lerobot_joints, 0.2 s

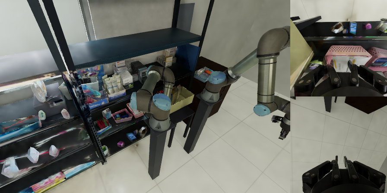R joints -97 -63 126 -161 -75 -17, -523 -416 -46, -15 -26 -95, 21 -95 22, 24. L joints 41 1 125 -246 -62 -40, 452 146 -307, 64 -2 -77, 3 100 0, 55. Camera -482 711 785, 65 -42 -64, -54 -84 1
{"right_j1.pos": -97.4, "right_j2.pos": -62.5, "right_j3.pos": 125.8, "right_j4.pos": -161.1, "right_j5.pos": -74.7, "right_j6.pos": -16.7, "right_grip.pos": 28, "left_j1.pos": 40.7, "left_j2.pos": 0.9, "left_j3.pos": 125.3, "left_j4.pos": -246.3, "left_j5.pos": -62.2, "left_j6.pos": -39.5, "left_grip.pos": 63}

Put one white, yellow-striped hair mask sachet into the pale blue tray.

{"right_j1.pos": -97.4, "right_j2.pos": -62.5, "right_j3.pos": 125.8, "right_j4.pos": -161.1, "right_j5.pos": -74.7, "right_j6.pos": -16.7, "right_grip.pos": 27, "left_j1.pos": 40.4, "left_j2.pos": -0.9, "left_j3.pos": 127.5, "left_j4.pos": -246.7, "left_j5.pos": -62.1, "left_j6.pos": -39.8, "left_grip.pos": 17}
